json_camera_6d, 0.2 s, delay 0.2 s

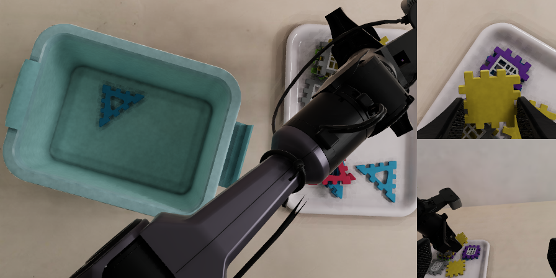R 348 116 523, -8 -98 16, 98 -5 18, 100. L 210 -96 688, 31 -26 92, 53 85 6, 44. Camera 729, 7 -5 -100
{"right": {"position": [0.348, 0.116, 0.523], "rotation": [0.173, -0.173, -0.969, 0.982, -0.049, 0.184], "gripper": 0.100}, "left": {"position": [0.210, -0.096, 0.688], "rotation": [0.792, -0.465, -0.395, 0.527, 0.847, 0.061], "gripper": 0.044}}

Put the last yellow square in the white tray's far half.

{"right": {"position": [0.348, 0.116, 0.523], "rotation": [0.172, -0.172, -0.970, 0.982, -0.049, 0.183], "gripper": 0.100}, "left": {"position": [0.229, -0.096, 0.705], "rotation": [0.815, -0.411, -0.408, 0.470, 0.881, 0.051], "gripper": 0.038}}
